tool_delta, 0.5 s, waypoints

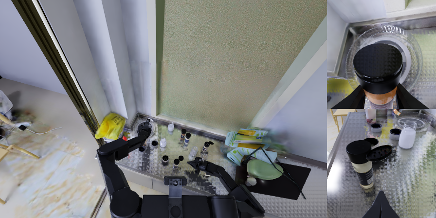R 215 1184 471, -84 37 40, 43 0 90, 0. L -121 1152 742, -2 67 74, 94 27 -22, 37. Camera 1275, 2 77 64, 100 -3 0

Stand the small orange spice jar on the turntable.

R500500500500500500500 L515446546515528469487
